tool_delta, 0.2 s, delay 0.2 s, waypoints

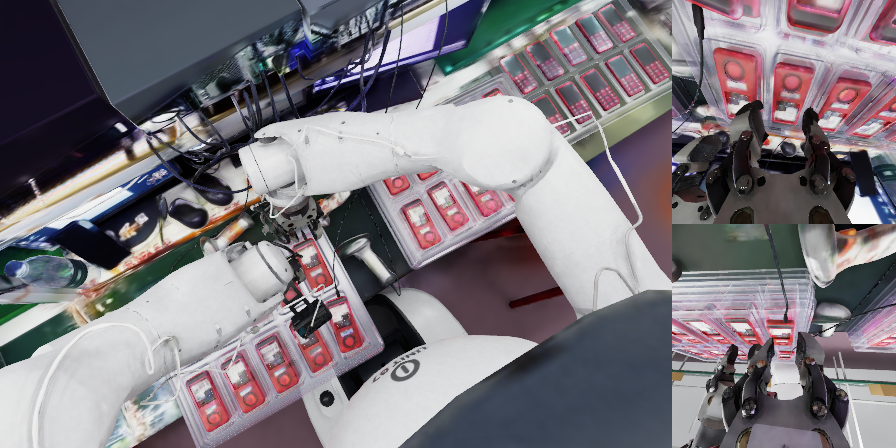R -67 789 129, 8 95 -30, 90 6 43, 30. L -112 802 35, 5 100 3, -79 5 -61, 50. Camera 849, 0 98 19, 100 0 0

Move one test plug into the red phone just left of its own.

R519498498497502501501 L501509504496500518501
